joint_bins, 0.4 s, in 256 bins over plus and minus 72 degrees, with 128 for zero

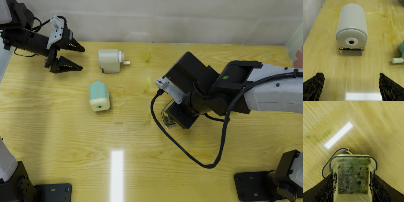R joints 51 86 48 -33 2 3, 202 -72 48, 25 23 -94, 73 -69 2, 45. L joints 6 127 90 -61 55 100, 396 213 52, -1 -83 -56, -100 0 1, 73. Camera -40 31 590, 46 -6 -89, -6 -100 3

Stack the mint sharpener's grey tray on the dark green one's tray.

128 128 128 128 128 128 94 128 128 128 128 128 128 199
